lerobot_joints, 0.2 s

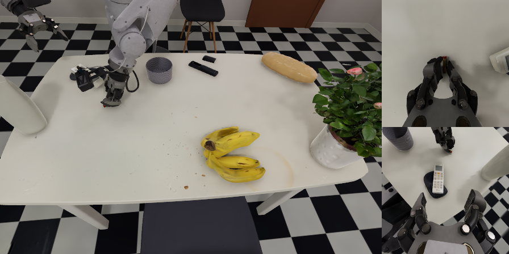R joints -32 15 -23 -130 -43 6 -11, 244 -281 135, 62 48 -62, 65 -76 6, 99. L joints 31 -98 -15 -39 51 -28 -39, 445 -131 15, 10 -46 -88, -98 -22 0, 9. Camera 990 -12 541, -56 21 -80, 27 96 6
{"right_j1.pos": -31.5, "right_j2.pos": 15.3, "right_j3.pos": -22.8, "right_j4.pos": -130.0, "right_j5.pos": -42.7, "right_j6.pos": 6.0, "right_j7.pos": -11.4, "right_grip.pos": 82, "left_j1.pos": 30.6, "left_j2.pos": -98.4, "left_j3.pos": -15.4, "left_j4.pos": -38.7, "left_j5.pos": 51.3, "left_j6.pos": -28.1, "left_j7.pos": -39.4, "left_grip.pos": 7}

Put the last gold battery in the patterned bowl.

{"right_j1.pos": -31.5, "right_j2.pos": 15.3, "right_j3.pos": -22.8, "right_j4.pos": -130.0, "right_j5.pos": -42.7, "right_j6.pos": 6.0, "right_j7.pos": -11.4, "right_grip.pos": 83, "left_j1.pos": 30.6, "left_j2.pos": -97.3, "left_j3.pos": -15.8, "left_j4.pos": -41.2, "left_j5.pos": 50.6, "left_j6.pos": -27.7, "left_j7.pos": -41.1, "left_grip.pos": 0}
